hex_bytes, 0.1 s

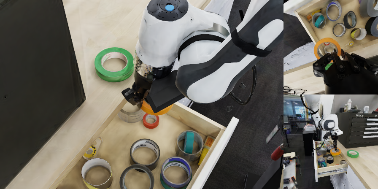R 6 709 481, -13 99 8, -83 -6 -56, 19. Camera 756, 0 82 58, 100 0 0

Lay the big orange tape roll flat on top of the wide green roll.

76C8067C4800830723FF1
